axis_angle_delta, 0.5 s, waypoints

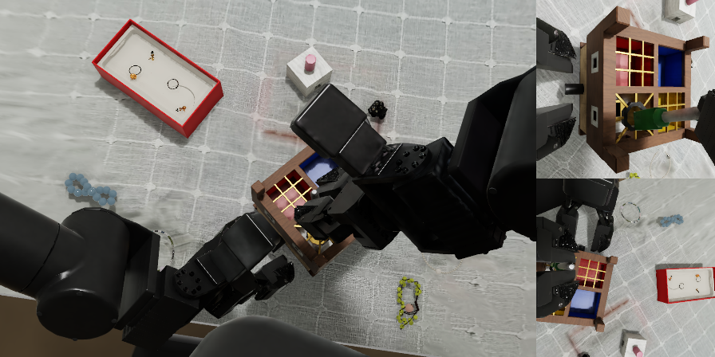R 316 4 193, 16 39 -91, 86 -50 -6, 9. L 276 54 37, 45 -41 -79, -67 -74 -1, 39. Camera 154 39 867, 26 4 -97, 14 -99 0

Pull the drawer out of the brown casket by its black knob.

right position: 0.4 0.1 -0.6; rotation: 0.06 0.31 -0.95 0.2; gripper: 0.0
left position: 0.3 -0.4 -0.6; rotation: -0.41 0.86 -0.32 0.1; gripper: 4.0
